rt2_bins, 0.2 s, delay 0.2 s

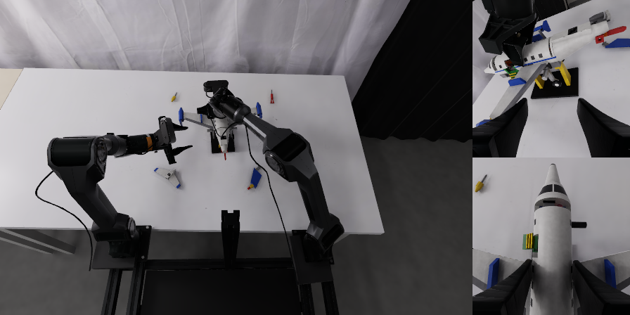R 443 21 136, 50 6 -86, 12 -99 0, 49. L 333 139 126, 46 -78 -44, -86 -27 -43, 60. Camera -191 -29 918, 49 -1 -87, 2 -100 2

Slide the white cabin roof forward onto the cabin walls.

0 132 128 128 128 128 128 237 128 128 128 128 128 128 101
